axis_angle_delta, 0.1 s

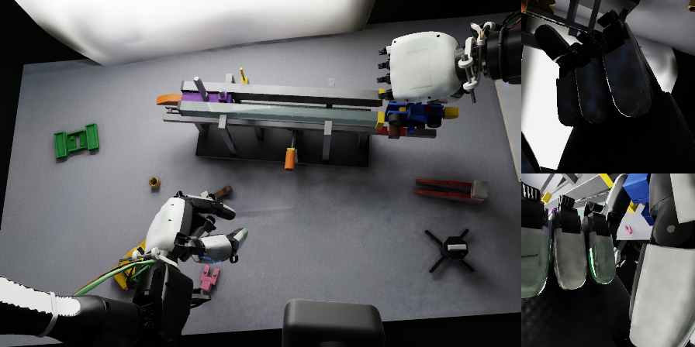R 485 -131 176, -37 -1 -93, -5 -100 3, 20, tips 48 96 68, 50 51 73, 23 76 8, 36 74 -7, 49 74 -22. L 263 149 145, 52 -82 -24, 76 57 -32, 26, tips 27 -105 64, 26 -53 66, 13 -81 2, 28 -79 -10, 44 -78 -23. Camera 142 22 852, 28 12 -95, 7 -99 -11

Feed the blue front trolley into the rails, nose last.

right position: 0.1 0.7 0.0; rotation: -0.41 0.47 0.79 0.2; gripper: 0.0; thumb: 0.0 0.0 0.0; index: 0.0 0.0 0.0; middle: 0.0 0.0 0.0
left position: 0.0 0.0 0.0; rotation: 0.93 0.17 -0.34 0.1; gripper: 3.1; thumb: 0.0 0.1 0.0; index: 0.0 -0.1 0.0; ring: 0.0 0.0 0.0
